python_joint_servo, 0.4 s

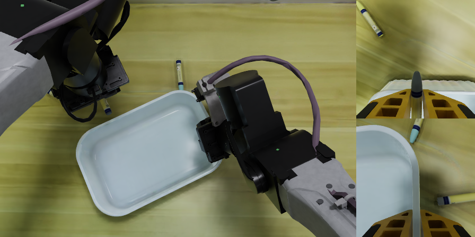R joints 27 84 40 -17 -7 3, 283 -60 53, 37 34 -86, 47 -87 -14, 5. L joints -21 98 80 -66 -7 -49, 319 130 131, 15 9 -99, 48 -88 -1, 9. Camera 134 -21 647, 26 3 -96, 4 -100 -2
right.servo_j([0.465, 1.472, 0.703, -0.296, -0.129, 0.046])
right.gripper.move(0.005)
left.servo_j([-0.370, 1.711, 1.397, -1.155, -0.125, -0.853])
left.gripper.move(0.009)

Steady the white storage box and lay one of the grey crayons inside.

right.gripper.move(0.000)
left.servo_j([-0.519, 1.530, 1.146, -1.109, -0.140, -1.021])
left.gripper.move(0.000)
